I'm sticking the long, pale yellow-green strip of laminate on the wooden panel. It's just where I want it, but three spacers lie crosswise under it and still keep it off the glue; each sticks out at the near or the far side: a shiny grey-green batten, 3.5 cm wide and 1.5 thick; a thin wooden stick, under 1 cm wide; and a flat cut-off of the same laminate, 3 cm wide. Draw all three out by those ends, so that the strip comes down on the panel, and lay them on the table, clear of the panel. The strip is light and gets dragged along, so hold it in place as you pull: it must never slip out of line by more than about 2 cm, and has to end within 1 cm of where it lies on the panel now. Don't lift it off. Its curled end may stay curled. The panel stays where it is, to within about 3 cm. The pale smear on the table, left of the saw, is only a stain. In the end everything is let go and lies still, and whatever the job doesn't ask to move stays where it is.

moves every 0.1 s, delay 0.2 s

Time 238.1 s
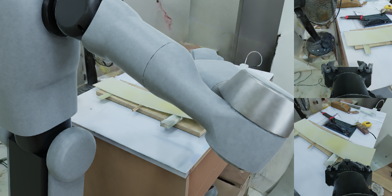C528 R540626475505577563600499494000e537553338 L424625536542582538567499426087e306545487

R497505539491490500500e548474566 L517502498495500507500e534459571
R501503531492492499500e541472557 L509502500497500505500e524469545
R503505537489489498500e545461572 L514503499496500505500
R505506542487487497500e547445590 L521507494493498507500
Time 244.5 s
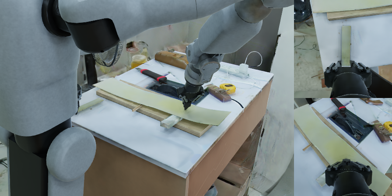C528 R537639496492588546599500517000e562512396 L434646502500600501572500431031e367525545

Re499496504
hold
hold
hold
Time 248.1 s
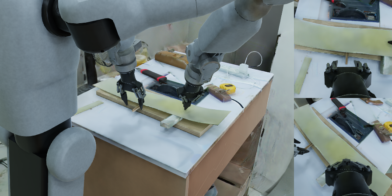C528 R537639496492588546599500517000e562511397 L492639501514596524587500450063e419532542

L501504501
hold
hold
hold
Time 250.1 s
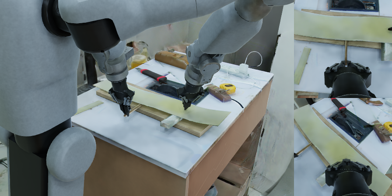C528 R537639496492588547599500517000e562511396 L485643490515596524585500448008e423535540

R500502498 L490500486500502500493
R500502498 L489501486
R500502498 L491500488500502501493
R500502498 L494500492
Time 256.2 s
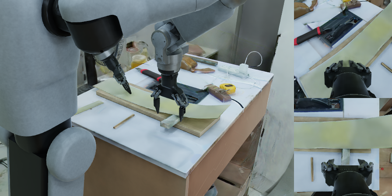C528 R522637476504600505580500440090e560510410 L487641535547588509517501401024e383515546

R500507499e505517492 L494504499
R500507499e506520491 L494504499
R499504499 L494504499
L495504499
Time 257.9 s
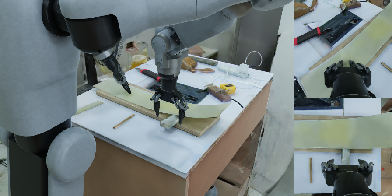C528 R522640476504600505580500440090e562516408 L486641535547588509517501401024e383515546

R499505499500502501460e502510496 L496503499
R499502500500501500460e502508496 L496503499
R500500501500500500470 L496503499
R499500501500500500483 L496503499
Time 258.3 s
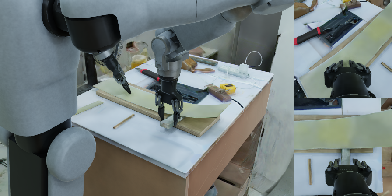C528 R522642476504600505578500438044e562518408 L486641535547588509517501401024e383515546

R499500500501500500487 L496503499
R499500500501500500487 L496503499
R494499492500500501487 L496503499
R489499484 L496503499
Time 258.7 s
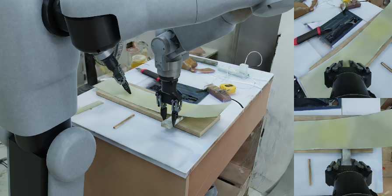C528 R522642476504600506578500438034e563519407 L486641535547588509517501401024e383515546

R489499474500494500490 L496503499
R491499469500489500490e503511467 L496503499
R494499464500487500490e502513457 L496503499
R496500463500486501490 L496503499
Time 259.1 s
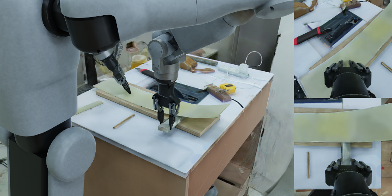C528 R519642469504600506582500442034e563520401 L486641535547588509517501401024e383515546

R499500466500484501490 L496503499
R502499471500484501490 L496503499
R504499473500484501490 L496503499
R506499474500484500490 L496503499
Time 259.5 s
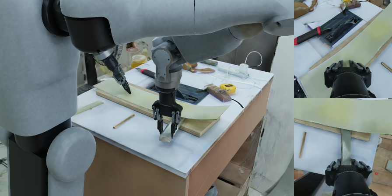C528 R519642455502600507593500463034e563523385 L486641535547588509517501401024e383515546

R507500476500485500490e492486475 L496503499
R507500479500484501490e493460497 L496503499
R511499480499483500490 L496503499
R514498481499484498490 L496503499
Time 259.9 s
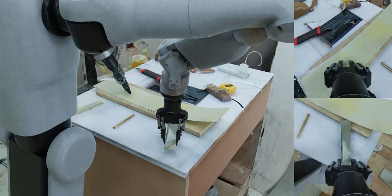C528 R521642446499600508599502486034e560520373 L486641535547588509517501401024e383515546

R513499483500484499490e492468503 L496503499
R510499485500485500490e492471504 L496503499
R509499490499491499490 L496503499
R503503494 L498501499e504495499
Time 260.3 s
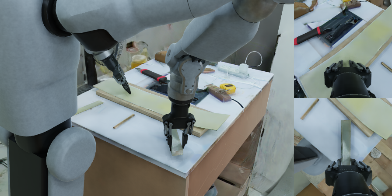C528 R525642439498600507599501512034e557505374 L486641535547588509517501401024e383515546

R499506496e500487519 L499500499e504494499
R497507495e500483526 L500499500
R499506494
R499506496 L501498500
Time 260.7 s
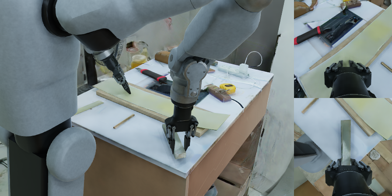C528 R526643437498600507599501516034e556500378 L486641535547588509517500402024e384514546

R499506499e499489525 L501497500
R500506500e498486531 L501497500
R501506496 L502496500
R499504497 L502496500
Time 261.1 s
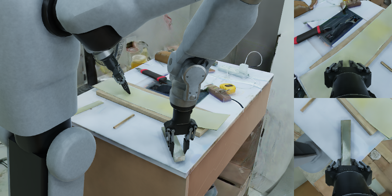C528 R526645437498600507599501516034e556497386 L486641535546588508517500402024e384514546

R499502499e499496510 L503496500
Re498495509 L503497501
L503497501
L503497501
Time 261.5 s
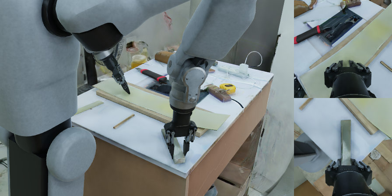C528 R526646436498600507599500517034e556495391 L485641535546589508517500401024e384514546

L502498501
L502498500
L501499500
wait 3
R500499500500500500528 L500492500
R500498500500500500528 L499485500
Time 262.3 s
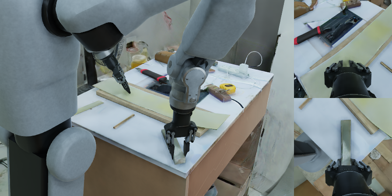C528 R526647436499600507599500517034e556494392 L486640535546588508517500401024e383513546

R500497501500500500522 L495482499
R501497501500500500507e496491508 L490483498
R501484500e489478502 L488484497
R502473498 L488488497
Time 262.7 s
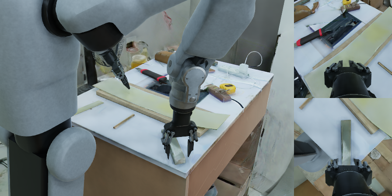C528 R526646436498600506599501516060e555493391 L485634535546588509517501401024e380510545

R501472500 L490491497e492487495
R501484501 L493496499e499488496
R501487501e489483502 L495496499
R501486499e487480504 L494496498
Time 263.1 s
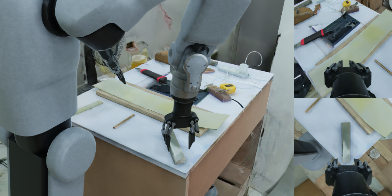C528 R526638435498600506599501517060e550484390 L481629534547588509517500402024e375507544

R502486500 L494496499
R501489500 L495498499
R501491500 L496498499e501490497
R501493500e491489503 L496498499e503489497
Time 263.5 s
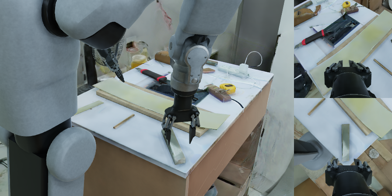C528 R526633435498600506599501517060e546478390 L480627534547588509517501401024e374504543

R501493500e491489505 L496499500
R501493500 L496500499
R500494501 L497499499
R500494500 L497499500
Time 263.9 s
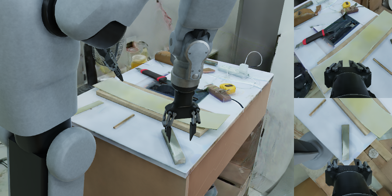C528 R526630434498600506599501517060e543475390 L479626534547588509517500401024e374502542

R501496500 L497500500e501494498
R501498501e497496503 L497501500e502494498
Re498497504 L498501499
hold
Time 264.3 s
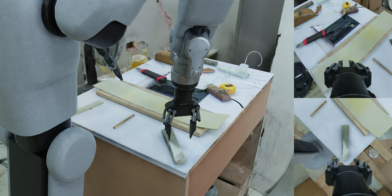C528 R526628434498600506599501517060e542473389 L478625534547588509517500402024e374501541

hold
hold
hold
hold
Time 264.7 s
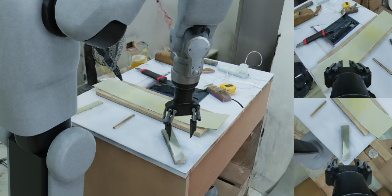C528 R526628435498600506599500517060e541472390 L478625534546588508517500401024e374500541

hold
hold
hold
hold
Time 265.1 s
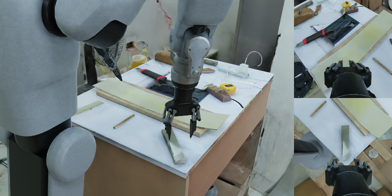C528 R526628435498600506599501517060e541472390 L478626534546588508517500401024e374500541

hold
hold
hold
hold
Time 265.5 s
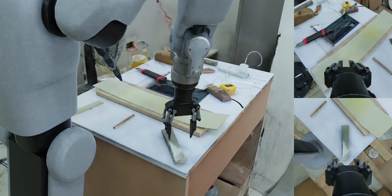C528 R526628435498600506599501517060e541472390 L478626534546588508517500401024e374500541

hold
hold
hold
hold
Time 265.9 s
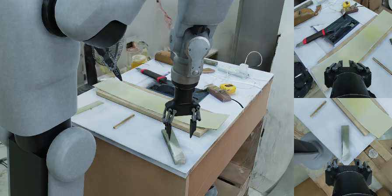C528 R526628435498600506599501517060e541472390 L478625534546588508517500401024e374500541

done
